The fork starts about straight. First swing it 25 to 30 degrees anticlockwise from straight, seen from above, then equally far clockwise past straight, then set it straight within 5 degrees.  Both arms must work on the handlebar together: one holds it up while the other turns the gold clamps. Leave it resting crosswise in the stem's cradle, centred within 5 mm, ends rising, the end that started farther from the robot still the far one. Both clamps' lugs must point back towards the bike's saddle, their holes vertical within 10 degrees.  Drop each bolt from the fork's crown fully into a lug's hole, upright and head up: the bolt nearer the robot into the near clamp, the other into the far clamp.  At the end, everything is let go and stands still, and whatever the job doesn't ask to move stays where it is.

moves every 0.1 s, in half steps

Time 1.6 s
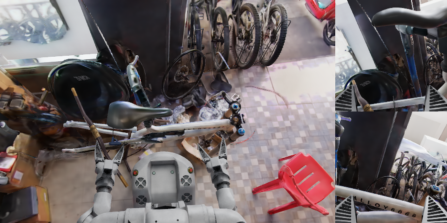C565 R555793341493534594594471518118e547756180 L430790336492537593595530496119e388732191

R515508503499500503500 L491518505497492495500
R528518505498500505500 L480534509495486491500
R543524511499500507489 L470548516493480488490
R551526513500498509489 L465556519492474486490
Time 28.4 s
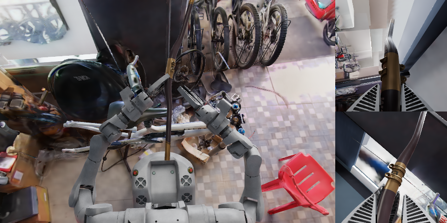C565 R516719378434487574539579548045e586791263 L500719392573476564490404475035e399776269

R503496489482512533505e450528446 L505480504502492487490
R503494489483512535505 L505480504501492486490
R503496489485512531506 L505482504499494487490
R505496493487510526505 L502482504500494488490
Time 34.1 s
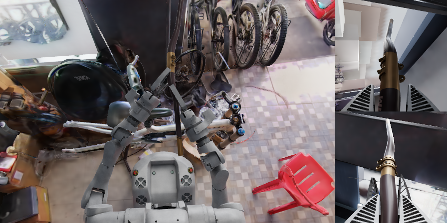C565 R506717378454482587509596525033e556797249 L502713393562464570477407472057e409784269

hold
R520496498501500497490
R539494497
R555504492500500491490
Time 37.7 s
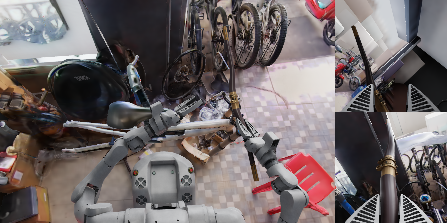C565 R590766360473532591592536515033e599778220 L535739374584489553529427438057e402776275

R534532488497502486490e507476459 L526520486508504514500
R551542488498502480490 L536530482512504518500
R557548487497504479490 L540534481514504522500
R550552486498502480490 L540538482514504522500
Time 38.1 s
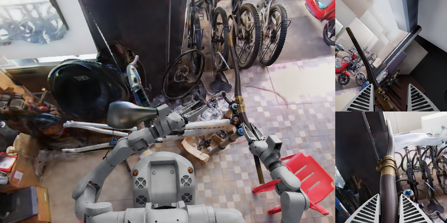C565 R599774358479536591596523513033e599775214 L543746370587496550536436432057e403775278

R546558488498502480490 L542542486514506525500
R540552489498502483490 L537538489512504521500
R536554491497502486490 L537540496514504522496
R536560491498502488490 L545550494515504524500
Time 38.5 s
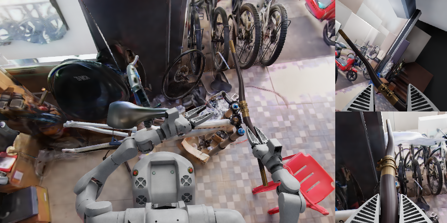C565 R608784357484539591599512512033e597773208 L551755367588506547543450425055e406774283

R532554492499500489490 L537544496512504521500
R527552494500500491490 L536544499511504519493
R524558498498502492490 L539552504514504522493
R521556497498502492490 L538550502513504520500
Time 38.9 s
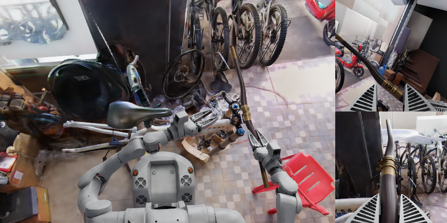C565 R613795356487540591599506511033e595773206 L560765366588514546548463420046e410772289

R520556498499500494490 L537548505511504519494e531502524
R517558498500500496490 L540556506512504521494e537502525
R517558498500500496490 L543558504512504521500
R509534500 L542556506512504521493
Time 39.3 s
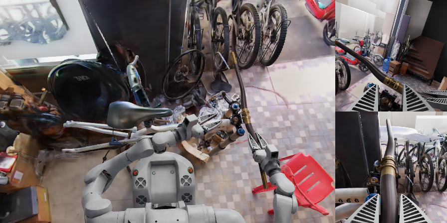C565 R616805356489541591599503511033e593774205 L568777367586523545550477417038e417772294

R503512501 L541556512513504520493
L539558513513504520500
L524532510506502511500
L524532510507502512493
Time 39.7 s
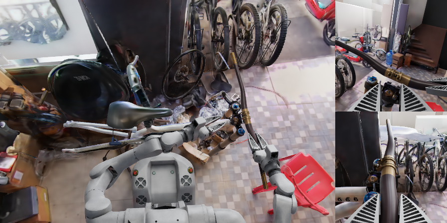C565 R616806356489541591599503511033e593774205 L575786368584529546550489414031e423771299

L533552509510502518493
L537556509511504519500
L524534510507502512500
L518528508506502511493e527498508
